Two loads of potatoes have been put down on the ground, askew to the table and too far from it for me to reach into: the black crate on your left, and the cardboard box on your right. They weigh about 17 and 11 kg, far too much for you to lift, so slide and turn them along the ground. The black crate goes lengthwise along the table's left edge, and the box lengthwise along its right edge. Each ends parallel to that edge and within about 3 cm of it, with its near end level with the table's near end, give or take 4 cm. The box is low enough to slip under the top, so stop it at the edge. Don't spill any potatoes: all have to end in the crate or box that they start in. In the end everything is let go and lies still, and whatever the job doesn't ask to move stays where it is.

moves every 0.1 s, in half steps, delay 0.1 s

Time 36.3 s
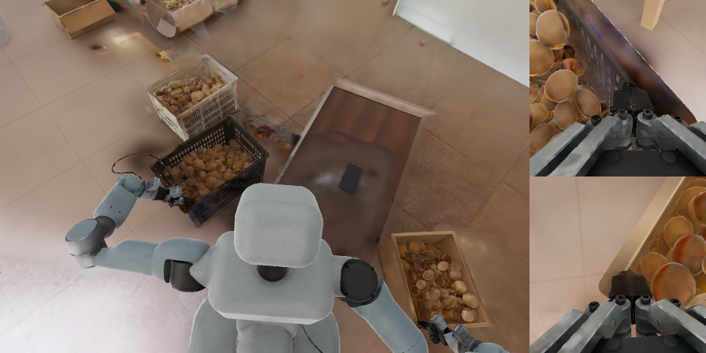C560 R660835275468585542579499561000e615717226 L423814398574567507510499401000e371717316

R439514466491492512500 L583514411491512493500
R439514466491492510500 L585512410491512493500
R439514466491492510500 L587514410490512491500
R442514468493494511500 L589512409490512491500
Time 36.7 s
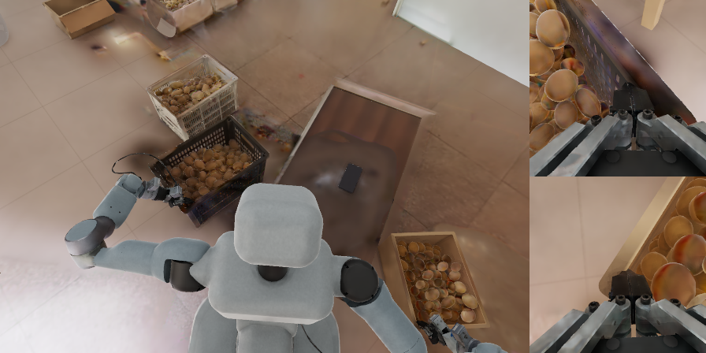C560 R658835275468585542579500561000e613717225 L423814398573568507510500401000e371716316

R446514468493494511500 L588512407490512491500
R446514468493494511500 L590512407490512491500
R444514469493494511500 L594512405490512491500
R444514469493496509500 L596512405490510491500
R442514468493496509500e478506485 L595512403490510491500
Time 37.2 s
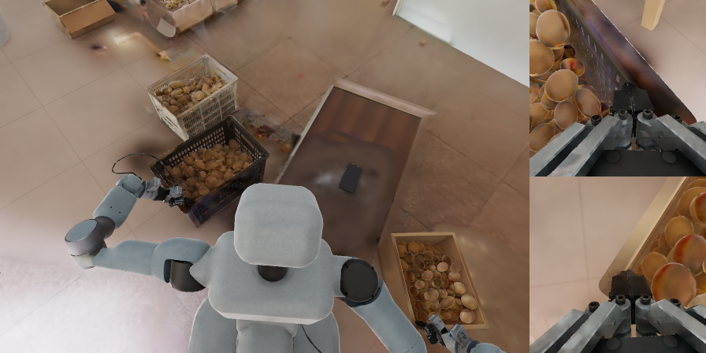C560 R657835275468585542580500560000e612717224 L423814398574567508511500401000e371716315

R440514468493494511500e478508487 L599512401490512491500
R440514468493494511500 L599512401490512491500
R440514468493492511500 L601512401490512491500
R440514468493492511500 L601512401490512491500
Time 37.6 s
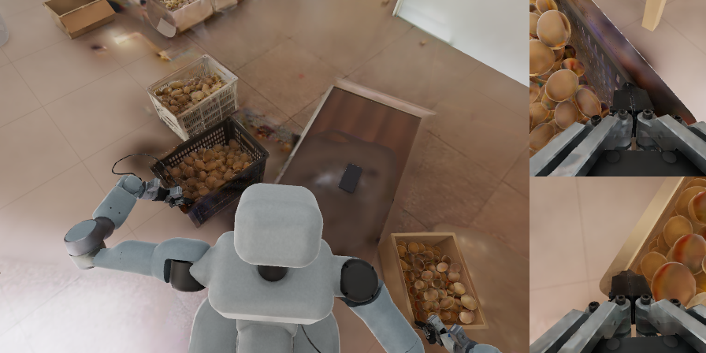C560 R656835275469585543581499559000e611717223 L423814397574567508511500401000e371716315

R500500500500500500500 L500500500500500500500
R500500500
R502502495 L497502499
R502502495
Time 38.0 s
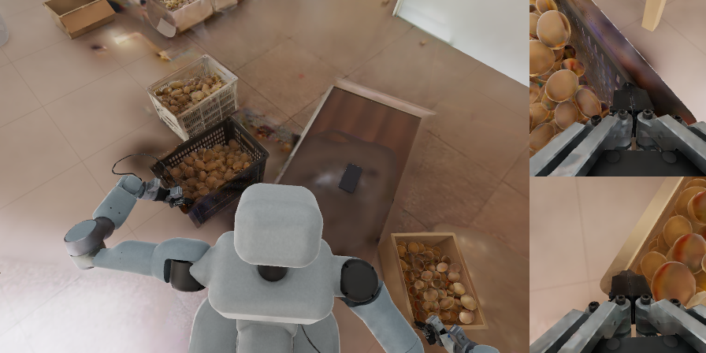C560 R656835275470585544581499558000e610717223 L423814397574567508511500401000e371716315

R502502495
R502502495
R502502495
R504506494496496501500 L494502496501518502500
R507510491494492502500 L485502493502534506500
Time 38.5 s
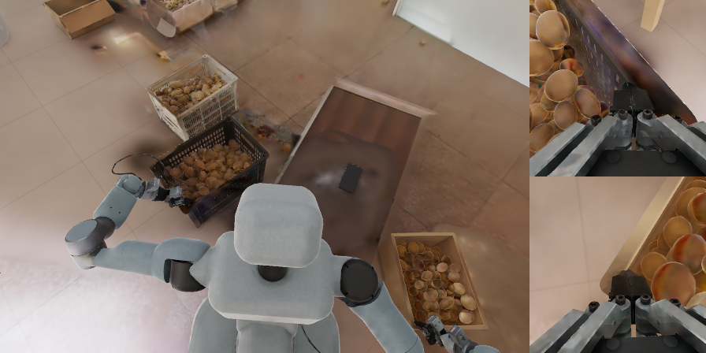C560 R656835275469584544581499559000e611718223 L423814397574567506508500400000e372717316

R506508492496496501500 L482500491500538506500
R503506490 L480500490501538508500
R500504489 L488500496502526506500
R498502488 L497498499501512502500
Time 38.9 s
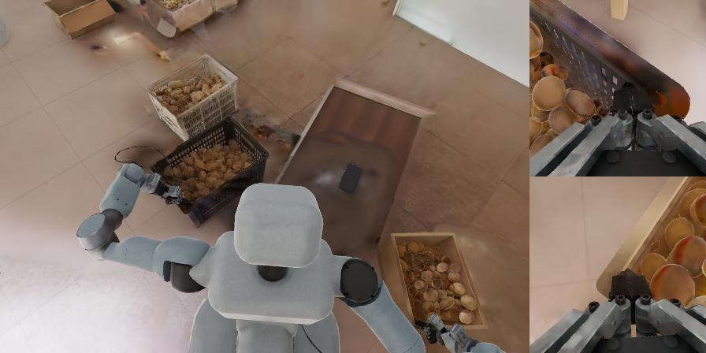C560 R656836276467584542579500562000e612718225 L420814395570570487482500402000e375723323

R483506483494498502500 L513504483497508499500e500488511
R469512477494494506500 L526508465494510496500e498488507
R460514472493494509500 L535510454492512494500
R451516464491492510500 L544510444489514493500
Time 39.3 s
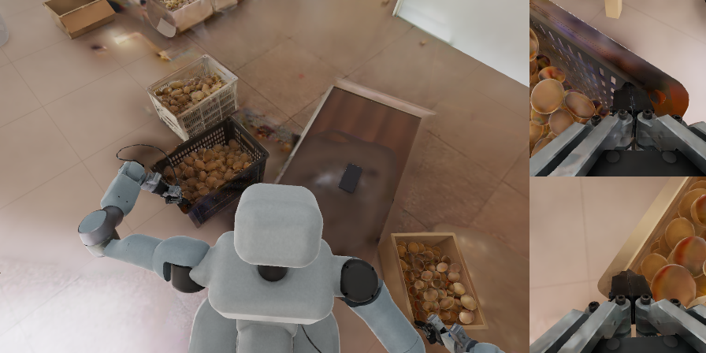C560 R656836275467584542579500561000e612718224 L420814394569571485478501402000e376722326

R449516463491492510500 L548508443489514493500
R446516462491494512500 L549508440492512494500
R446516462491494512500 L551508440492510494500e490480489
R445516464491494512500 L546510443492508494500e491480493
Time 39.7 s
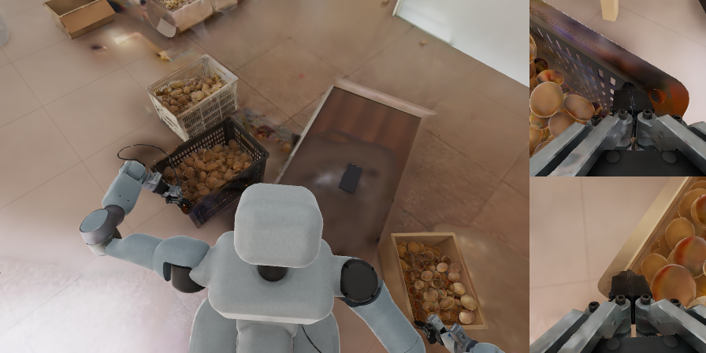C560 R656836275467584542579500561000e612718224 L420814394570570482476500403000e376722327

R500500500500500500500 L500500500500500500500
L500500500500500500500
R504502494 L501506510
R502502495 L497502503
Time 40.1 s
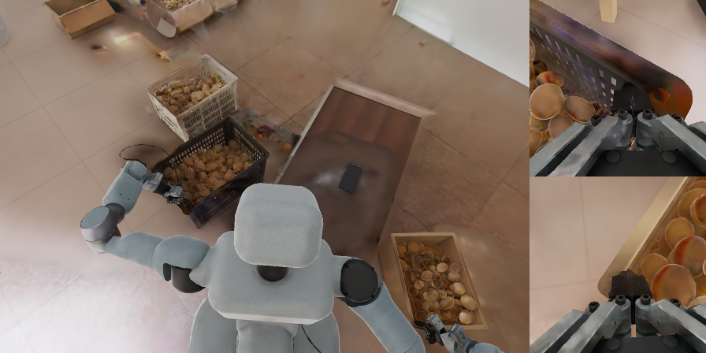C560 R656836275467584543579500561000e612718224 L421814393570569482475500403000e376721328

R502504493 L497500503
R502502493 L499498504
R502502495 L499498504
R488506489496500501500 L505502496501496502500
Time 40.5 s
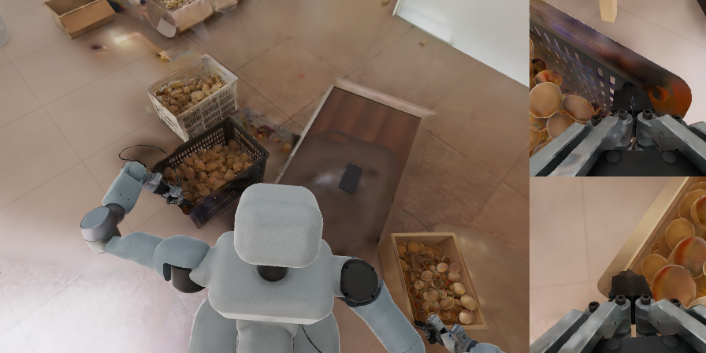C560 R656836275466584543579500562000e612718225 L421815393570569482476500403000e376721328

R473510484493498505500 L512504487499494503500
R464512477493496505500 L515504478496498501500
R455514469492494507500 L520504472495506498500
R453514468493494509500 L522504471495506498500
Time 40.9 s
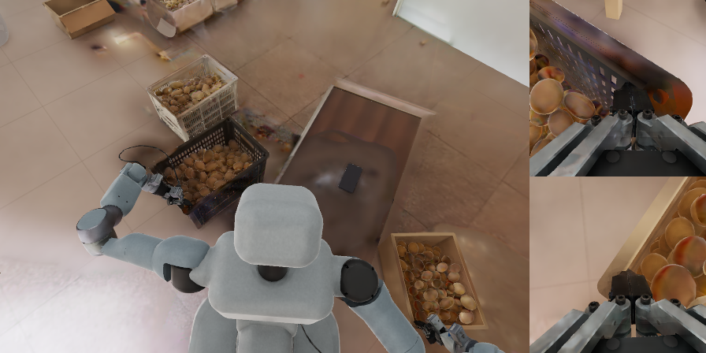C560 R656836276468585542579500561000e612718224 L421815393569571486480500402000e375719326

R453514468493494511500 L523504470494506496500
R451512469493494511500 L525504468494506496500
R449512469493494511500 L525506468494506496500e498490505
R449512469493494509500 L527506467494506496500e498488505
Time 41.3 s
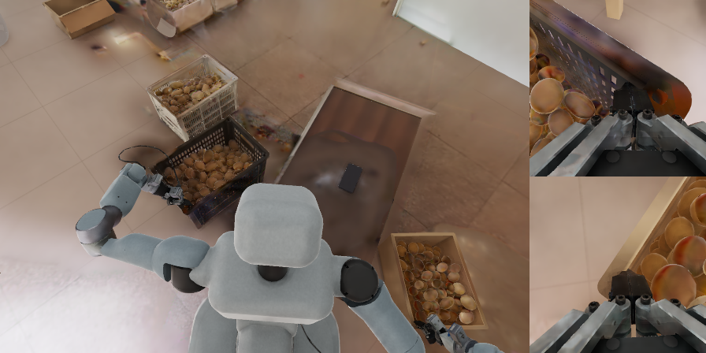C560 R656836276468585543580500560000e611717224 L421814393570571487481500402000e374718325

R447512470493496509500 L528506467494508496500
R447514470493494511500 L530504466494508496500
R447514470493494511500 L532504465494508496500
R447514470493494511500 L533504463494508496500
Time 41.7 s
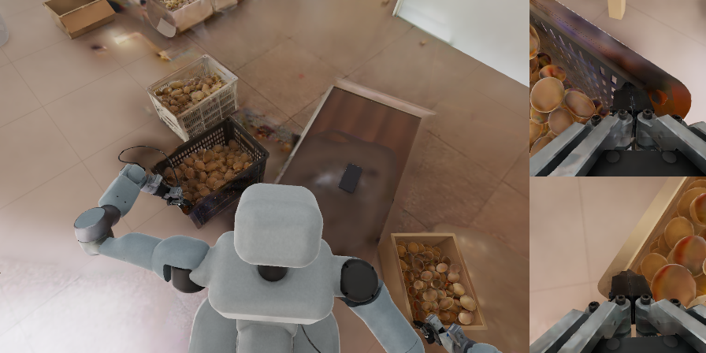C560 R655836276468585543581500559000e611717223 L421814393570571488482501402000e374716325

R447514470493494511500 L535504462494508496500
R445514471493494511500 L537506461494508494500
R443512471493494511500 L539506461494510494500
R443514471493496511500 L539506461494510494500
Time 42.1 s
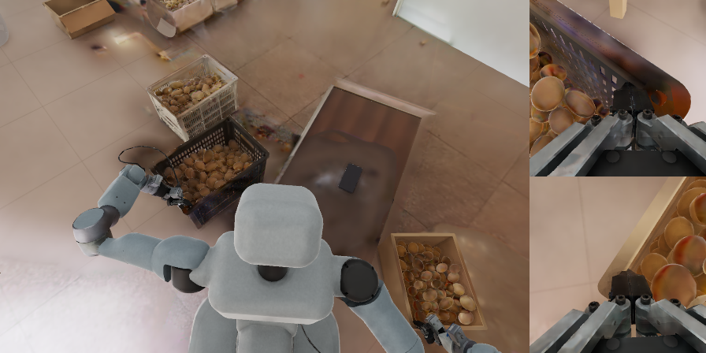C560 R655836276469585543581500559000e610717223 L421814393570571489483501401000e373716324

R443514471495494510500e478506487 L541506460494508494500
R443514471495494510500e481506488 L542504457494508494500
R443514471493494511500 L544504457494508494500e499492504
R441514472493494511500 L544506457493510492500e499494504
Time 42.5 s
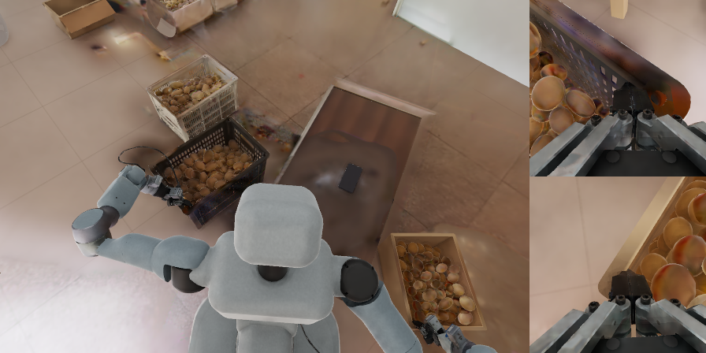C560 R654836276469584545582499557000e609718222 L422814393570571490485501401000e373715324

R441514472493494511500 L546506456494510494500
R439514473493492511500 L546506456494510494500
R439514473493492511500 L546506456494510494500
R441514472493494511500 L548506455493510492500
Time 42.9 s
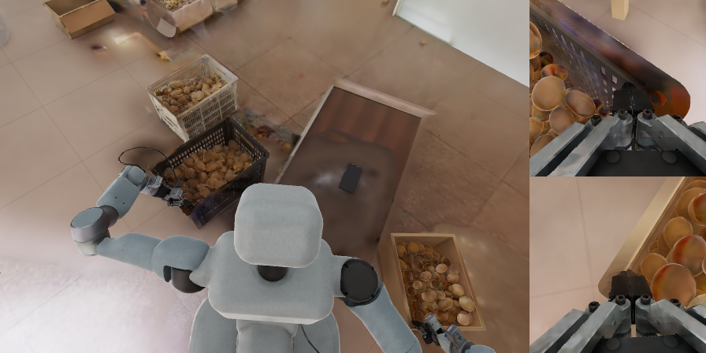C560 R653836276469584545582500557000e608718221 L422814393570571490485501401000e373714324

R442514474493494511500 L550506455493510492500
R444514473495494510500 L550506455493508492500
R442514474495494510500 L552506454494508494500
R442514474493494511500 L553506452492510494500
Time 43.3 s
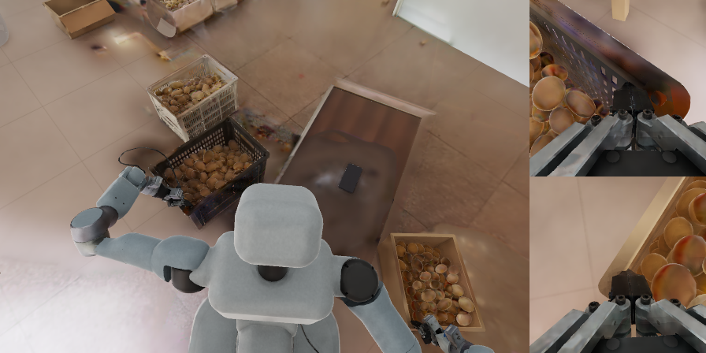C560 R652835276470584545583500556000e607718221 L422814393570570491486501401000e373714324

R440514475493494511500 L553504452493510492500
R440514475495494510500e478504487 L553506452493510492500
R438514475495494510500e476506487 L553506452493510492500
R438514475493494511500 L553506453494510494500
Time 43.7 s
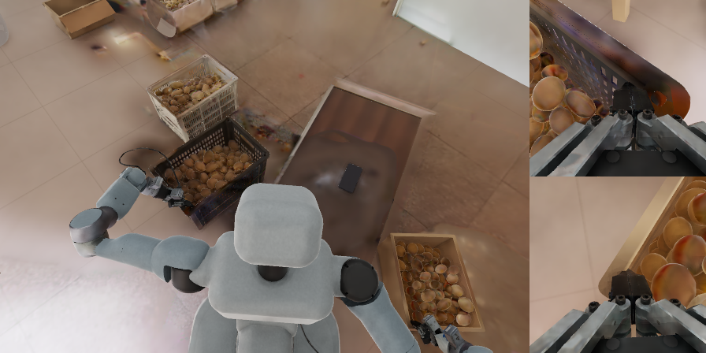C560 R652835276470584546583499555000e606718220 L423814392571570491487501401000e372713323

R438514475493492511500 L552506454494510494500
R436514476493492511500 L552506454493510492500
R436514476493492511500 L552506454493510492500
R438514475495494510500 L550506455493508492500
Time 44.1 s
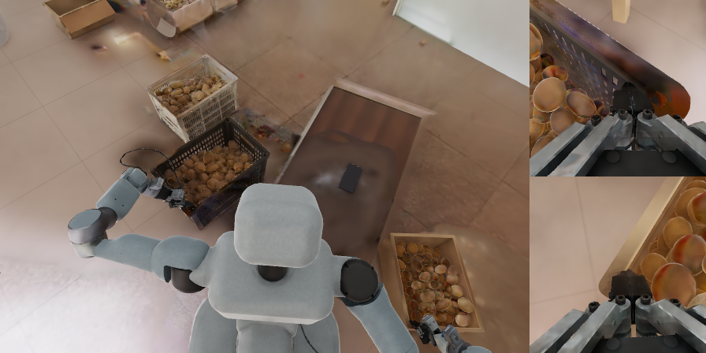C560 R651835276471584546584500554000e605718219 L424814391571570492487502401000e372712322

R443514476495494510500 L552506454493508492500
R443514476495494510500 L553506453491510493500
R443514476493494511500 L555506453491510493500
R441514476493494511500 L557506450493510492500
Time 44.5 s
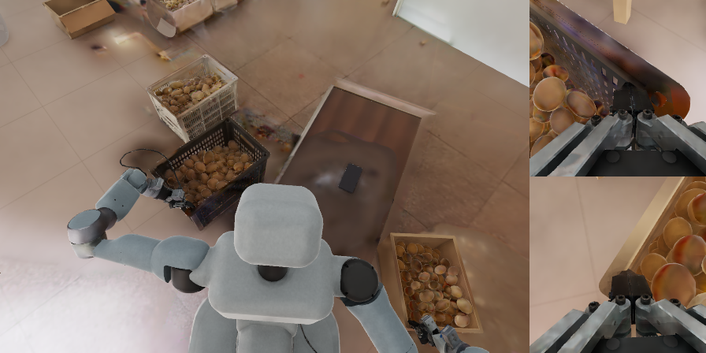C560 R650835276471584547584499554000e604718219 L425814391571570493488501401000e372712322

R441514476495494510500 L557506450493510492500
R439514477495492510500 L558506450493510492500
R439514477495492510500 L560506449493510492500
R439514477495494510500 L562506448493508492500
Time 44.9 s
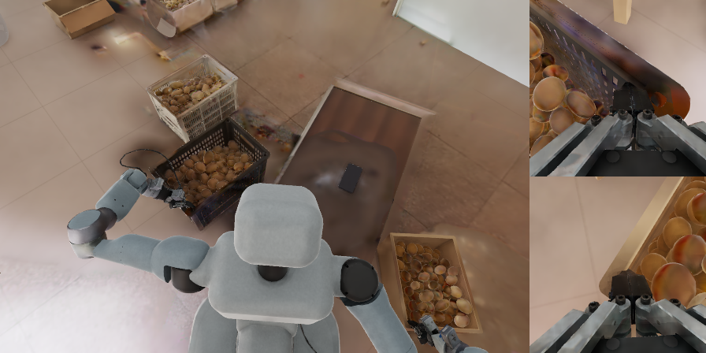C560 R649835276472584547585499553000e603718218 L425814391571570493489501401000e372712322

R439514477496494512500 L564506448493508492500
R455512480495494510500 L557504457494508494500
R467510484494494508500 L549502464495508493500
R474510486496494506500e494510500 L544502469495508493500
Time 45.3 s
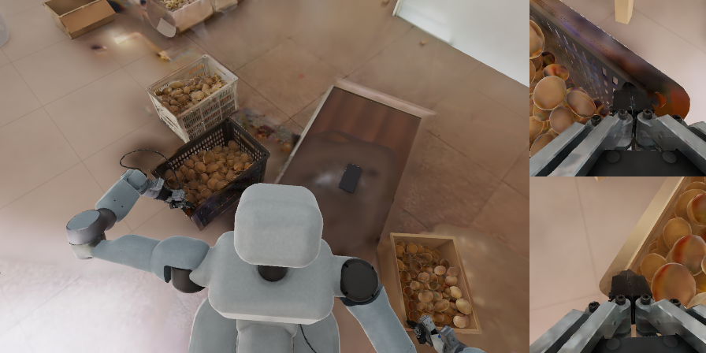C560 R649835276472583547585499552000e602718218 L425814391571570494490501400000e371712321

R480508486496494506500e494512500 L537500474495508493500
R485508488498496505500 L535500479496508495500
R490506489 L532500482496506495500
R494506489496498501500 L529498486498506494500
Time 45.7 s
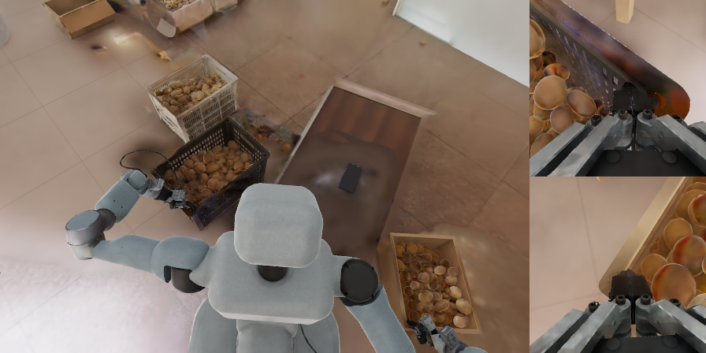C560 R649835276471583547585500553000e602720218 L425814391571570494491501400000e371711321

R499506492 L526498489498506494500
R501504491 L526498491498506494500
R501504491 L526498489499506496500
R501504491 L526498489499504496500
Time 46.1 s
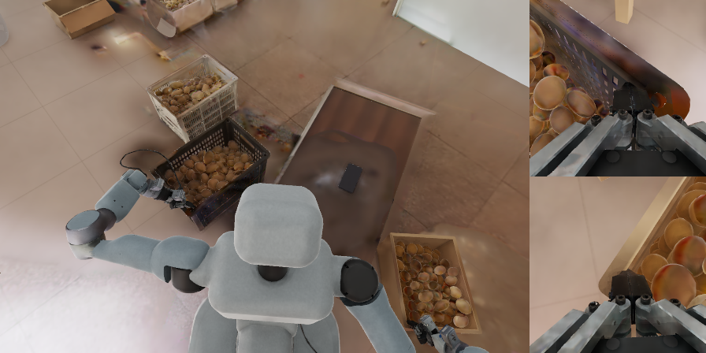C560 R649835276470583546584500554000e602720218 L425814391571570494490501400000e371711321

R499504492 L526498489498504494500
R499504492 L526498489498504494500
R499504492 L526498489498504494500
R499504492 L526498489498506494500
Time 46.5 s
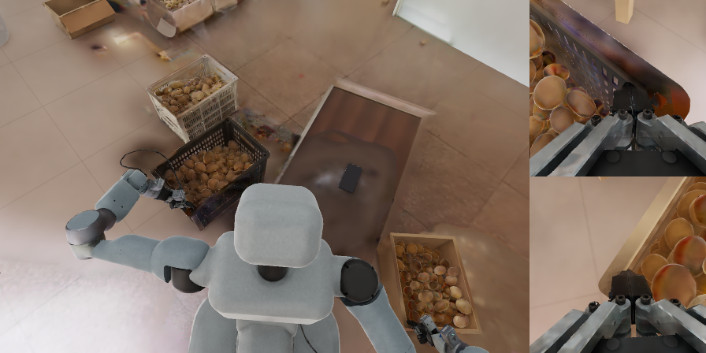C560 R649835276470583546584500554000e602720218 L425814391571570494490501400000e371711321

R499504492 L526498489499506496500
R501504491 L526498489499506496500
R501504491 L526498489499504496500
R499504492 L526498489498504494500
R499504492 L526498489498504494500
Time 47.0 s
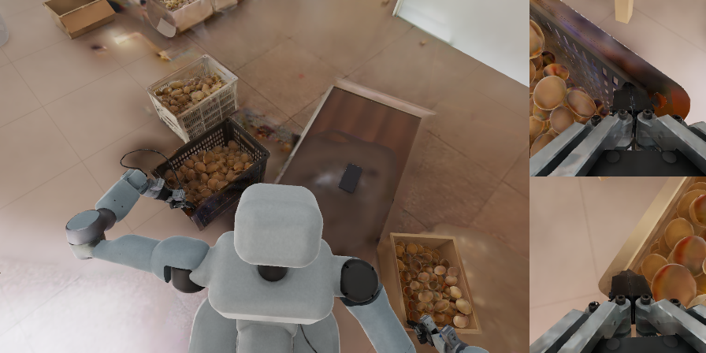C560 R649835276470583546584500554000e602720218 L425814391571571494490501400000e372712321

R499504492 L526498489498504494500
R499504492 L526498489498504494500
R486506490497498503500 L522502484496512495500
R473508489496496506500 L518506479494522496500
R462510484496494508500 L525506470494522494500
R452512479494492508500 L534504458491516493500
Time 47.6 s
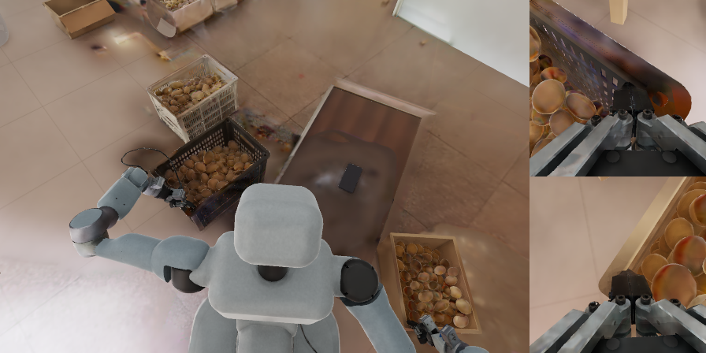C560 R649835276470583546584501554000e602720218 L425814391571570489485500401000e372713323

R451512477495492510500 L538504457492512494500
R450512478495494510500 L539504454494510494500
R448512478495494510500 L541502454494510494500
R446512479495494510500 L543502453494510494500
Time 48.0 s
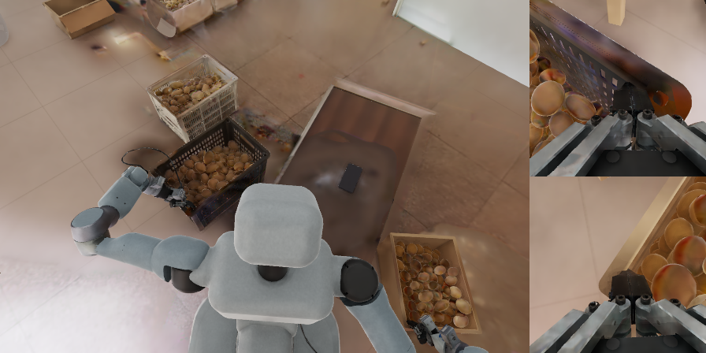C560 R649835276470583546584500554000e602719218 L425814391571569488484500401000e373714324

R446512479495494510500 L544504450494510494500
R444512480495494510500 L546504450493510492500
R444512480495494510500 L548502449491510493500
R444512480495494510500 L548502449491510493500
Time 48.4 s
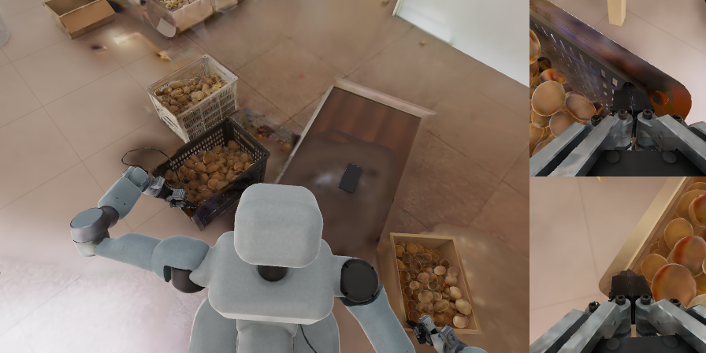C560 R648835276471583547585500553000e602719218 L426814391571569489484501401000e373714324

R444512480495494510500 L550504448493510492500
R444512480495494510500 L551502446493510492500
R444512480495494510500 L551502446494510494500
R444512480496494512500 L553504445494510494500
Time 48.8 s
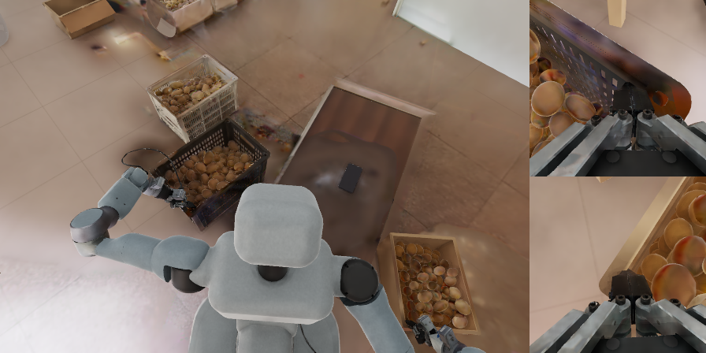C560 R647835276471583547585500553000e601719217 L426814391572569489485500401000e373713323

R445512481496494512500 L553504445493510492500
R443512482495494510500 L553504445493510492500
R443512482495494510500 L551504448491510493500
R500500500500500500500 L500500500500500500500
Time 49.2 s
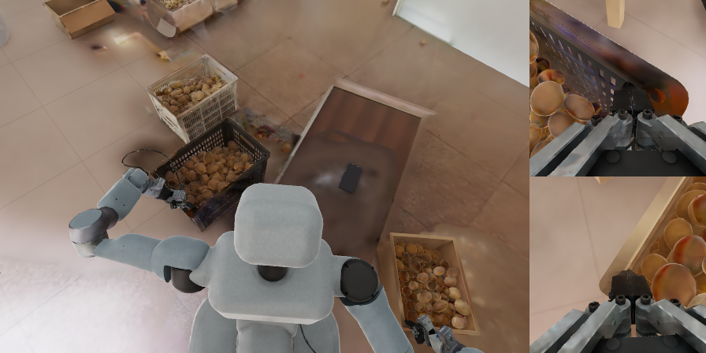C560 R646835276471583548586500552000e600719217 L426814389572569489485500401000e372713323

R500500500 L500500500
R504502494 L498502501
R502502495
R502502495
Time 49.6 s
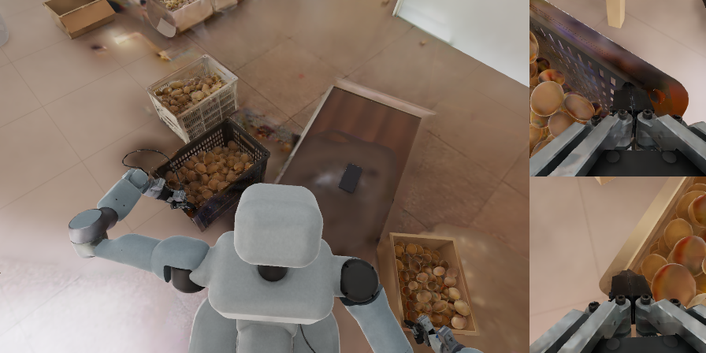C560 R646835276471583548585500552000e600719217 L427814389572569489485500401000e372713323

R502502495
R502502495
R487504494497498503500 L511502488496504499500
R471508491496496506500 L522504473493506498500
R462510488496494506500 L532504463492510496500
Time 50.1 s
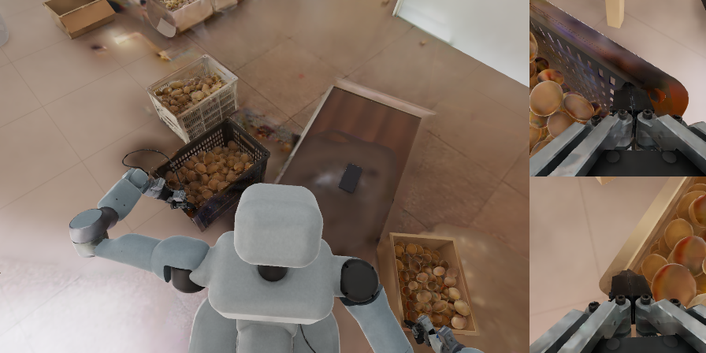C560 R646835276471583548585500552000e600719217 L426814389572569489485500401000e372713323

R453510483496492508500 L538502452493512492500
R452510483495494510500 L540502452493512492500
R449510482495494510500 L541502449493512492500
R447510483497494510500 L543502449491512493500
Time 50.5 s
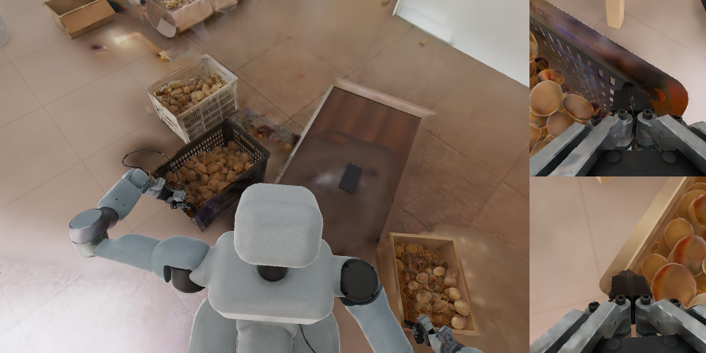C560 R646835276471583547586500552000e600719217 L427814389572569489485500401000e372713323

R448510485497494510500 L545502448491512493500
R446510485497494510500 L547502447491512493500
R445510483495494510500 L548502445494510494500
R445510483495494510500 L550502444494510494500
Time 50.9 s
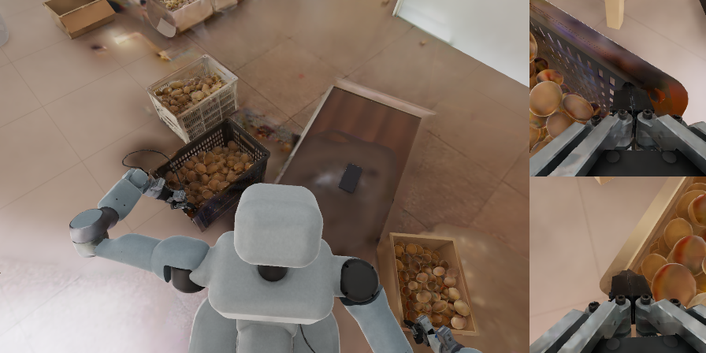C560 R646835276472583548586500551000e599719216 L427814389572568488485499401000e372713323

R444510486498494511500 L552500443493510492500
R444510486498494511500 L554500443491510493500
R442510487498494511500 L553500441491510493500
R442510487497492510500 L555500440493510492500
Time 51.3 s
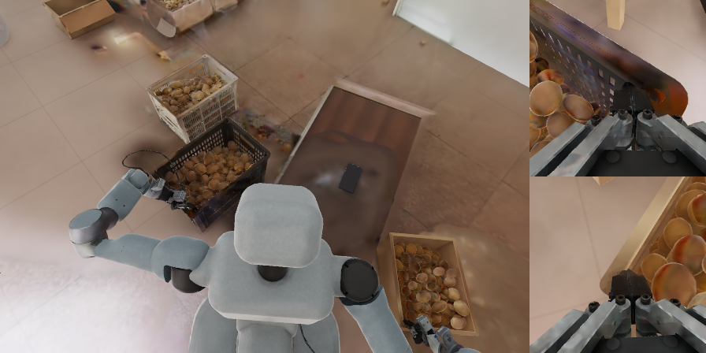C560 R645835276472583549587500550000e598719216 L427814389573568489486499401000e372713322

R442510487497492510500 L554502443493510492500
R500500500500500500500 L500500500500500500500
R500500500 L500500500
R505502496 L498502501
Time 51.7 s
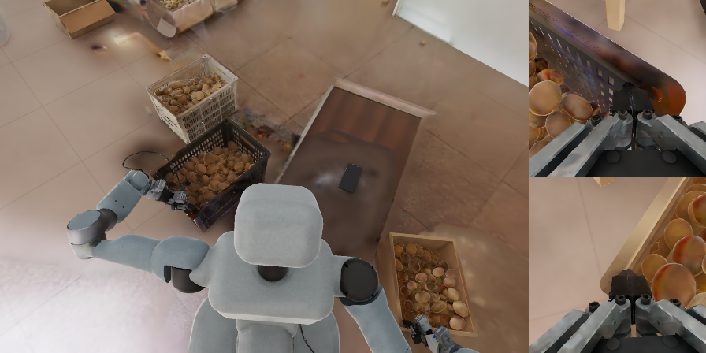C560 R644835277472583549587500550000e598719215 L428813388573568490486499401000e372712321

R503502497
R503502497
R503502497
R503502497
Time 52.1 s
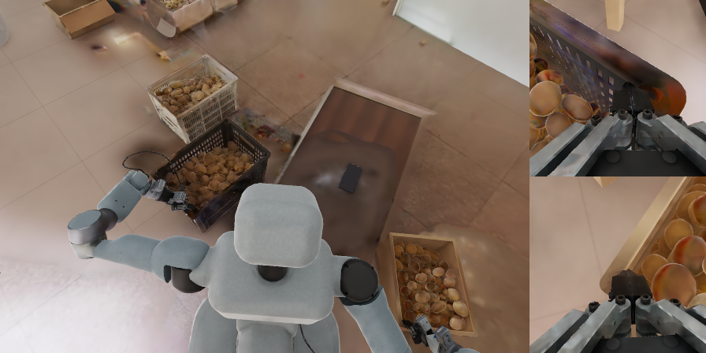C560 R644835276471582549586500550000e598719216 L428814388573568489486499401000e372712322

R488504496499498503500 L510502486497504499500
R474508492497496503500 L522504473497508499500
R464508489496494506500 L530504464495510498500
R455510486496494508500 L538502452492512494500
R454510484497494510500 L540502452491512493500
R452510485497494510500 L542502451491512493500
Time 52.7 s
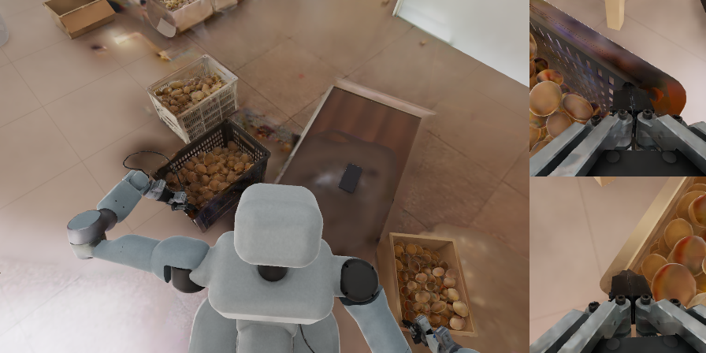C560 R644835276472583549586500550000e598719215 L428814388572568490486500401000e372712321

R450510486497494510500 L544502450491512493500
R450510486497494510500 L545502448493512492500
R448510486497494510500 L547502447493512492500
R448510486497494510500 L547502447493510492500
R447510487497494510500 L549502447493510492500
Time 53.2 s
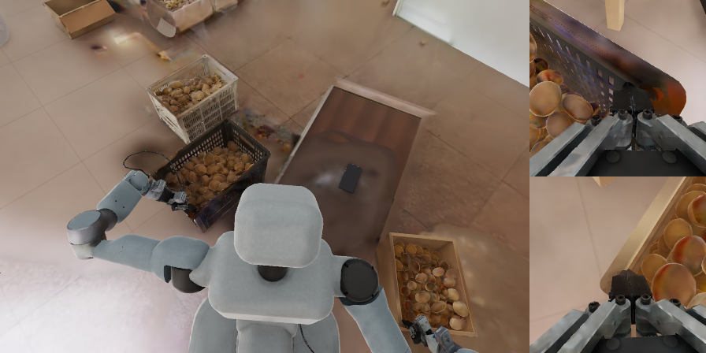C560 R644835277473583549587499549000e597719215 L428814388573568490486500401000e372712321

R447510487498494511500 L550502444493510492500
R445510488498494511500 L552500443491512493500
R445510488496494512500 L554500443491510493500
R443510488495494510500 L556500442493510492500
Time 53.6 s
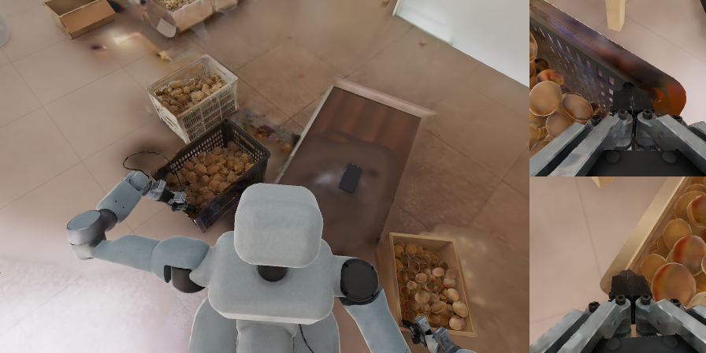C560 R644835277473582550587499548000e596719215 L428814387573568490487500401000e372712321

R443510488497494510500e481508494 L554502443493510492500
R443510488498492511500e481510494 L552502443493510492500
R443510488498492511500 L553502445491512493500
R443510488498492511500 L551502446494510494500
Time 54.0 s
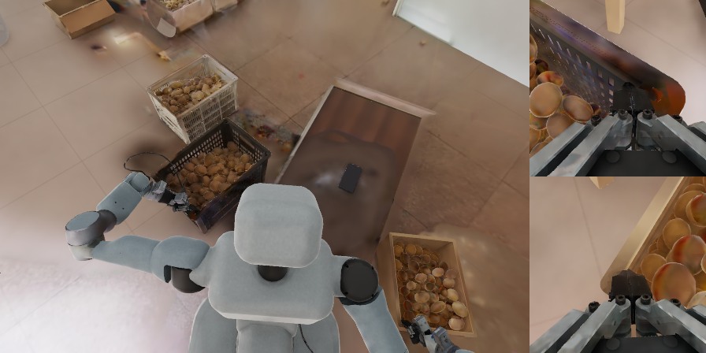C560 R643835277474582550588499547000e595719214 L430813386573567491487500401000e371711320

R443510488497492510500 L549504447493510492500
R443510488497492510500 L549504447491510493500
R443510488496494512500 L551504446491512493500
R445510490496494512500 L551502446491512493500
